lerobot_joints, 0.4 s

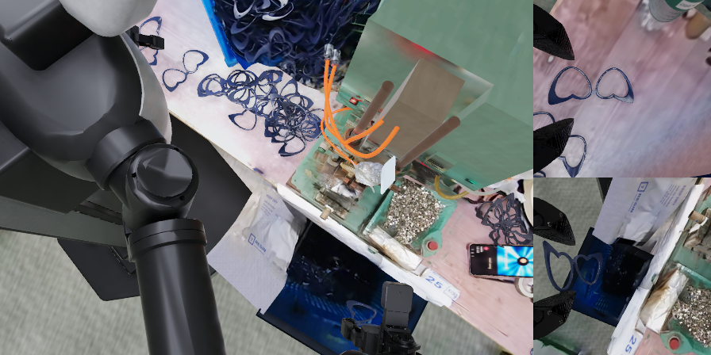R joints 108 -63 -68 -100 -30 10 44, 135 -613 126, 12 14 -98, 69 -72 -2, 65. L joints 6 65 -73 -136 89 -44 70, 164 236 45, 32 12 -94, 71 -69 15, 80. Camera 44 -390 1204, 12 14 -98, 77 -64 0
{"right_j1.pos": 107.5, "right_j2.pos": -62.7, "right_j3.pos": -67.6, "right_j4.pos": -100.3, "right_j5.pos": -30.4, "right_j6.pos": 9.6, "right_j7.pos": 43.8, "right_grip.pos": 71, "left_j1.pos": 6.1, "left_j2.pos": 64.9, "left_j3.pos": -73.0, "left_j4.pos": -135.9, "left_j5.pos": 89.3, "left_j6.pos": -44.3, "left_j7.pos": 70.0, "left_grip.pos": 87}

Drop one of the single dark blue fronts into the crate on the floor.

{"right_j1.pos": 114.2, "right_j2.pos": -67.6, "right_j3.pos": -73.3, "right_j4.pos": -97.7, "right_j5.pos": -33.8, "right_j6.pos": 10.6, "right_j7.pos": 41.0, "right_grip.pos": 54, "left_j1.pos": 6.1, "left_j2.pos": 64.8, "left_j3.pos": -73.0, "left_j4.pos": -135.9, "left_j5.pos": 89.3, "left_j6.pos": -44.3, "left_j7.pos": 70.0, "left_grip.pos": 87}
